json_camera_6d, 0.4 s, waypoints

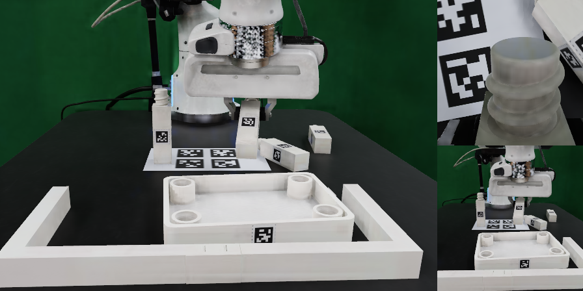R 50 -52 662, 4 82 57, 99 3 -12, 30. Camera 232, 1 -96 -28
{"arm": {"position": [0.050, -0.052, 0.662], "rotation": [0.115, -0.574, 0.811, 0.993, 0.034, -0.117], "gripper": 0.030}}

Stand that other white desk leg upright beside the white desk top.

{"arm": {"position": [-0.023, -0.059, 0.616], "rotation": [0.034, -0.913, 0.407, 0.999, 0.035, -0.006], "gripper": 0.018}}
